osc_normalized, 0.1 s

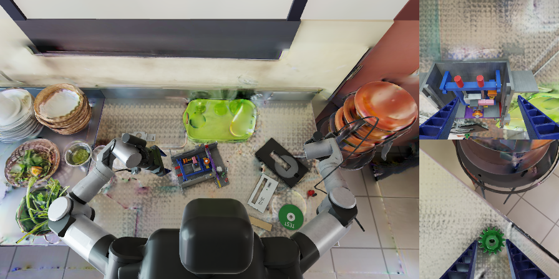R 491 -570 27, 34 -39 -85, -75 -66 0, 39. L 404 178 100, 13 -38 -92, 94 34 0, 77. Camera 44 -2 1171, 41 -2 -91, 0 -100 2

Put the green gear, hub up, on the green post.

[0.002, -0.003, -0.006, 0.000, 0.000, 0.000, 0.23, 0.000, 0.000, 0.000, 0.000, 0.000, 0.000, -0.52]
